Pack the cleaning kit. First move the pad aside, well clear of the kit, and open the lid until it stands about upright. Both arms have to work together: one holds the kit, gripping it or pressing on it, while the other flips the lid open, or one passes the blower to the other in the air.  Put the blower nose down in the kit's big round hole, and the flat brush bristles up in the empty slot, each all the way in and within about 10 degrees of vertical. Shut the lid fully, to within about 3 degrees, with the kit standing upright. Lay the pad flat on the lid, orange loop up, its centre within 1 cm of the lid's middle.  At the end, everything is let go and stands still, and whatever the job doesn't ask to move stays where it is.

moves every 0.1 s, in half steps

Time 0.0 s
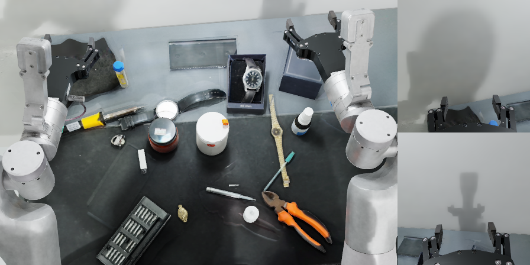C572 R551708370477527593597503523071e573734241 L444708360510527596600499490070e435733232

R488514479500490496500 L530504501497514506460
R475528460497480494500 L558510500494528515460
R463552436495468491500 L590516498489544523466
R453562421495460489500 L610520498485554528486
R454576411495460489500 L614520493483558530495
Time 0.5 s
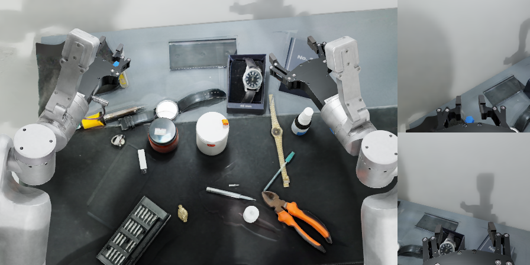C572 R542716357456530585589499546071e584733231 L465712359537539584589512456027e423726239

R454578409497460490500 L611522488483558532500
R456586408497462494500 L602526479481558530500
R458588410498466498500 L597528471477556531500
R460594412496470502500 L586530458475554531500
R460594412496470504500 L583530449473554531500
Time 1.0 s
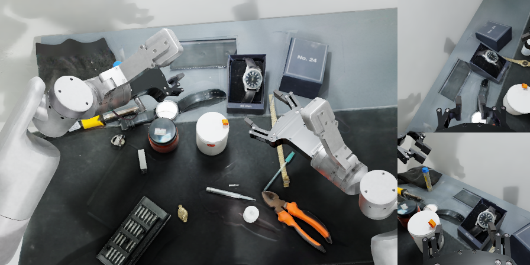C572 R530735335432529567570496572071e595728214 L492720349559566546550516415026e412707258

R464592415497474506500 L565536434469548530500
R467590419497476508500 L556538421467546528500
R475574434497482508500 L536534430472534523500e506428550
R483558452499488506500 L524524445478524519500e506438538
R491530475498494504500 L507514471489512511500
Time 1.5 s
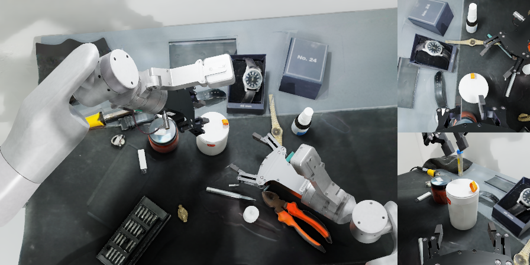C572 R523751320420524555557500582071e596725206 L503728332553584509518500402026e413690272

R497514490 L501504494498504504500
hold
hold
hold
R476506519 L518514500500498500500
R454512539 L536526502498496500500
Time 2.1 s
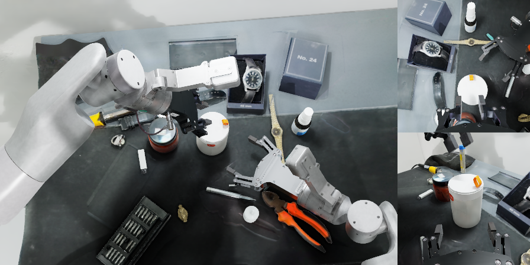C572 R520754321420525554556502583071e594726208 L505729332552585509518500402026e414690273

R443508551 L546532499498494500500
R443506549 L544532501500494500500
R446506542 L534532500
R452506538 L524532501e515508504
R472502523 L519532504e511504505
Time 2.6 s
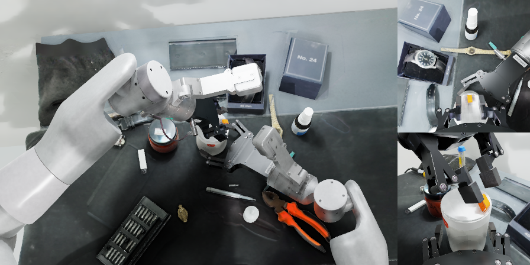C572 R508757330420524554556502583071e587732218 L513737333552585511521499402026e421695274

R491498511 L519530504
R500498504 L512516501
L504508498
hold
hold
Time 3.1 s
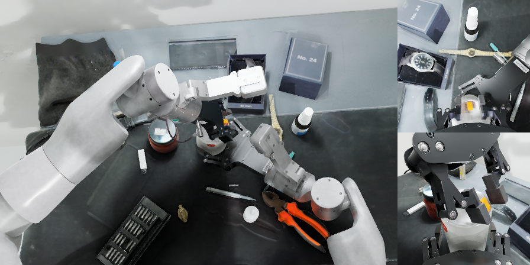C572 R507757331420524554556502583071e586732219 L515740333552585511521499402026e422696275

R500498504502500498479 L500502500500498500473
R503500506502500500479 L500502502498496500473
R502498504500500500485 L502502500498494500484
R502498502500500500487 L502500502500494498494
R500500502500500500487 L500472498500498498494
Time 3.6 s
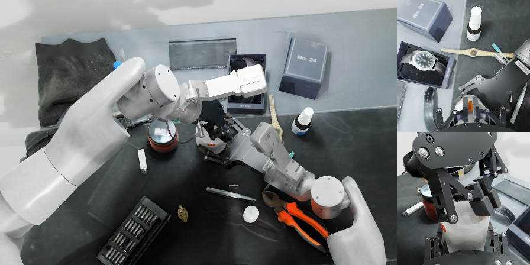C572 R507757332420525555557501582064e586732220 L515740333552585512524499403006e421696273

R500500502500500500487 L494444497500500498494
L450458487508514485494
L411490474511526473494
L375528462506512479494e388502400
L376536455504500485494e403500392
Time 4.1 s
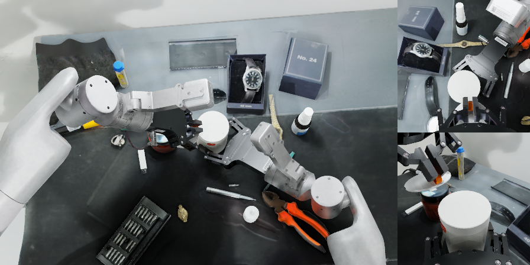C572 R507757332420525555557501582064e586732220 L501735328565576509512502401006e406695263

L378544449500480496494
L379546447494466503494
L384548438491454509494
L384552438489444513494
L396554435488444515494
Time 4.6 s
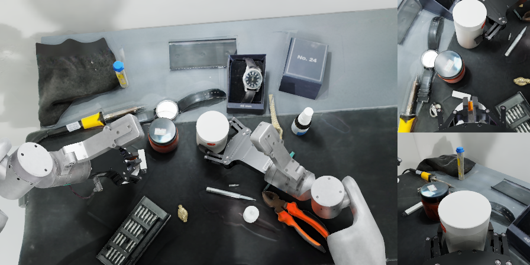C572 R507757332420525555557501582064e586732220 L468747314554579530548500412006e388690231

L407552440486444518494
L437554455487460513494
L462554468493476507494
L484554484496490502494
L495556491
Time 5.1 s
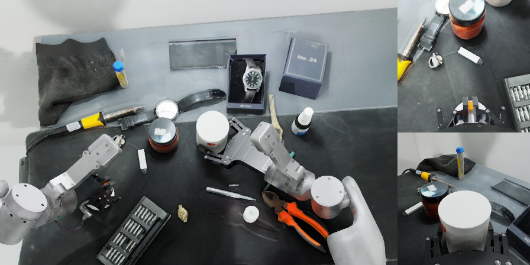C572 R507757332420525555557501582064e586732220 L456760307539584537569500428006e385687220

L500536496
L502514496
hold
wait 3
L500502498498498500514
L498500498500498500514
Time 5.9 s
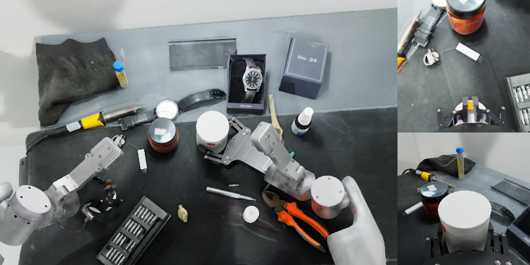C572 R507757332420525555557501582064e586732220 L456763306539585536569499428012e385688220

L500498500500500500512
hold
L498472498
L493446495
L530450515517496490500
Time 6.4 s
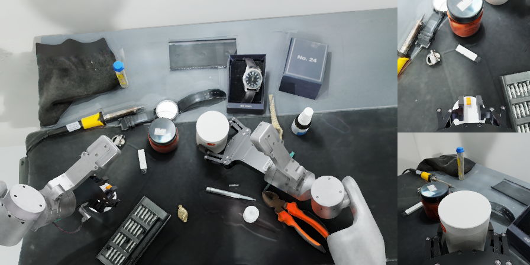C572 R507757332420525555557501582064e586732220 L457757307540583538570499429019e385687219

L570470532532492478500
L603494525533488472500
L613504522533486472500
L624496508529486471500
L623486500527484473500
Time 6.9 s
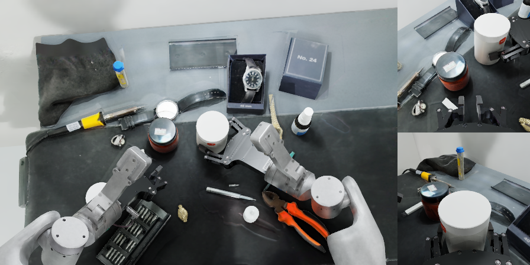C572 R507757332420525555557501582064e586732220 L481753315548556567579505439019e392702217

L620472493521482475500
L615466485517482476500e581594483
L591466488514488480500e571572484
L569476484506490485500
L533488492503494494500
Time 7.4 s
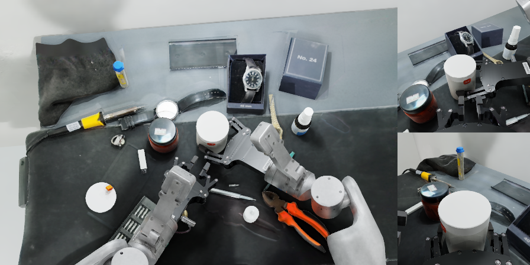C572 R507757332420525555557501582064e586732220 L503745314546539580587500450019e408720215

L515498494
hold
hold
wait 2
L513508523500500500480
L523514548500500500480
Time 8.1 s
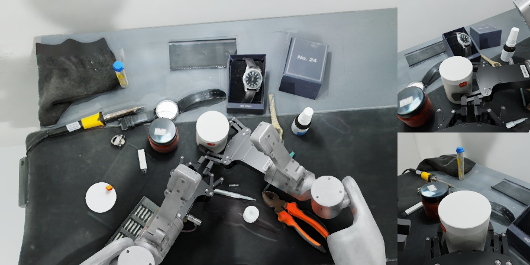C572 R507757332420525555557501582064e586732220 L505746315546539580587499450011e410722216

L524510550500500500489
L520508538
L513494525
L508480517
L505458526
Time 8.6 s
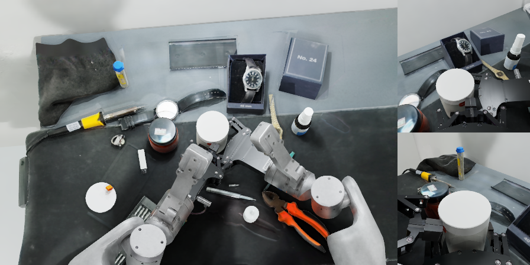C572 R508757332420525555557501582064e586732220 L510746323547540579586499449000e416726224

L502442534
L498436553
R498500496 L497442563
R495500492 L494460569
R498500496 L499474561
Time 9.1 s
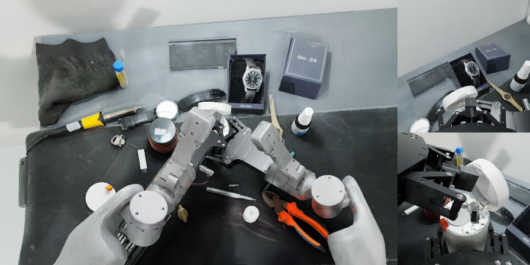C572 R508757332420525555557501582064e586732220 L510734336546539579586499450000e420727233

L500486534
L498492514
L486488479
L473478457
L478484468
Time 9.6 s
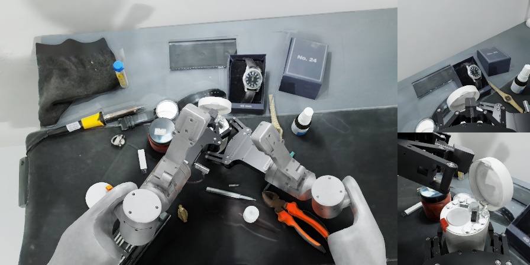C572 R508757332420525555557501582064e586732220 L508730334547539580586499450000e419726233

L491496489
hold
hold
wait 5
R500500500500500500514
R500500498500500500507
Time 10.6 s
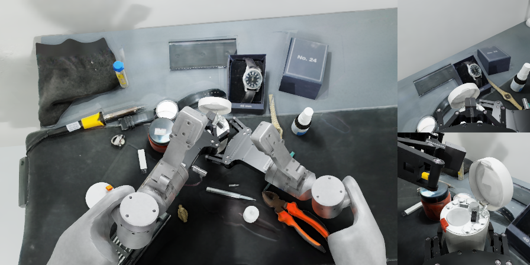C572 R508756332420524555557501582067e587732219 L507730333546539580587499450000e418726232

R509496493500500500506
R521496486
R536494478
R543492471
R569486454501496494500
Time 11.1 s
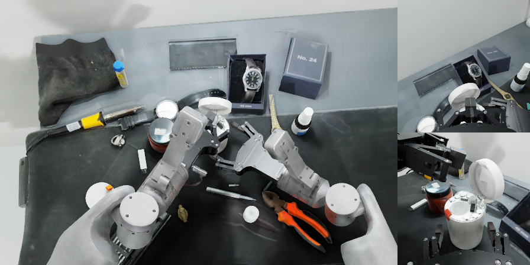C572 R515753327419524554556501583070e592729214 L507730333546539580587499450000e418726232

R589480436501494488500
R597484415501478474500
R591490397500462462500
R578494391494454468500
R559498383486452481500
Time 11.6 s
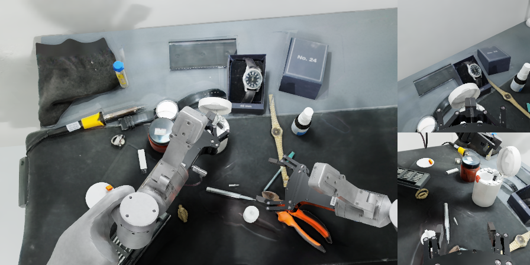C572 R535748303413541529529493596070e612713206 L507730333546539580587499450000e418726232

R542504403483462492500
R528504424484472498500
R516506462490486499500e531466511
R509506493e521476510
R506506499
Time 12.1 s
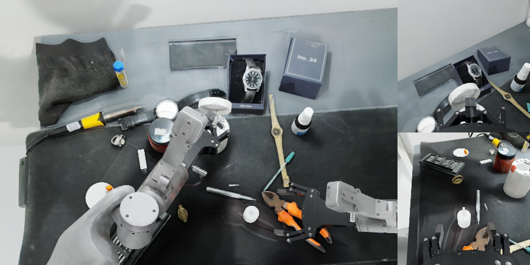C572 R539748290411544510511501599070e621704208 L507730333546539580587499450000e418726232

hold
hold
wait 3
R488516501500500500476
R474532503500500500476
R466536504500500500483
